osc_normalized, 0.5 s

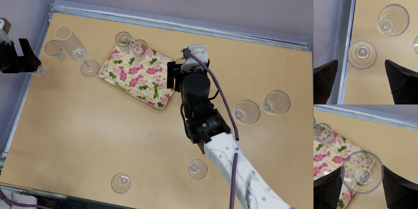R 509 -49 171, 91 23 -34, 25 -97 0, 63. L 470 489 119, 67 12 -73, 17 -99 0, 82. Camera 234 -11 757, 24 4 -97, 16 -99 0

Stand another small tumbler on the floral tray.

[0.226, 0.314, 0.003, 0.004, -0.001, 0.233, -0.09, 0.000, 0.000, 0.000, 0.000, 0.000, 0.000, -0.99]
